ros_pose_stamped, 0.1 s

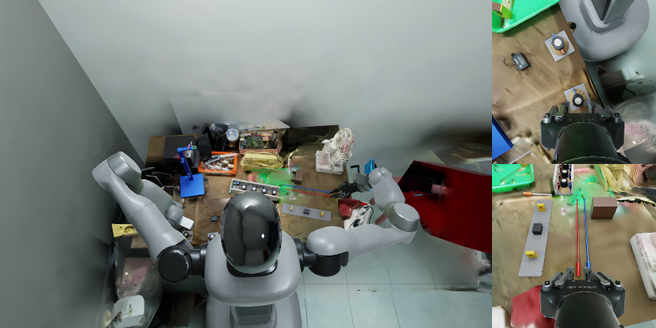R 417 -458 35, 14 55 -82, 97 -25 0, 20. L 253 319 51, -1 0 -100, -89 45 0, 39. Camera -193 9 1502, 49 -1 -87, -6 -100 -2
right_pose: {position: {x: 0.4172, y: -0.4579, z: 0.0352}, orientation: {x: -0.756, y: -0.584, z: -0.233, w: 0.183}}
right_gripper: {position: 0.0205}
left_pose: {position: {x: 0.2532, y: 0.3191, z: 0.0512}, orientation: {x: 0.524, y: -0.851, z: -0.001, w: 0.003}}
left_gripper: {position: 0.0391}

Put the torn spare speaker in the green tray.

right_pose: {position: {x: 0.4172, y: -0.4580, z: 0.0352}, orientation: {x: -0.755, y: -0.584, z: -0.233, w: 0.183}}
left_pose: {position: {x: 0.2537, y: 0.3169, z: 0.0443}, orientation: {x: 0.524, y: -0.852, z: -0.001, w: 0.002}}
left_gripper: {position: 0.0394}
